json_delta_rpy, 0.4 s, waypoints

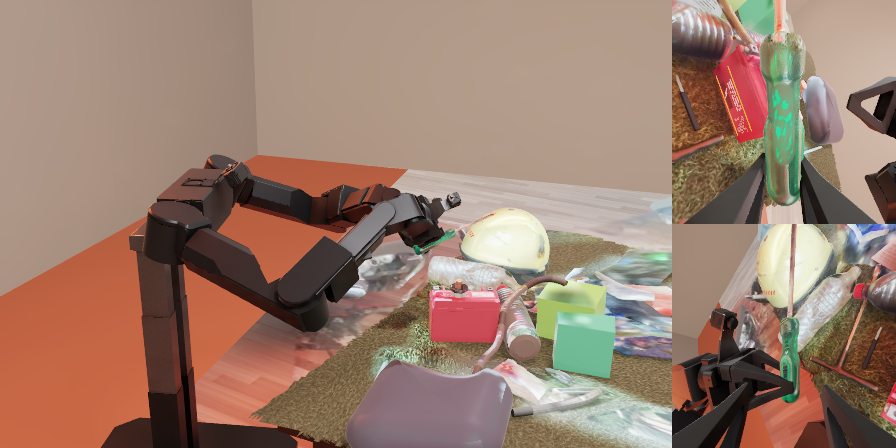R 687 -26 241, 32 80 -50, 45 -60 -67, 55. L 671 35 170, 48 -79 -38, -30 -55 78, 24. Base. Camera 672 -1692 853, -12 93 -34, 99 13 0

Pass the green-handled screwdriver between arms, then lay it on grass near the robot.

{"right": {"position": {"x": 1.6, "y": 1.5, "z": -4.5}, "rotation": {"roll": 0.0, "pitch": 0.0, "yaw": -0.1}, "grip": 0.56}, "left": {"position": {"x": -1.0, "y": -0.5, "z": 2.1}, "grip": 0.10}}
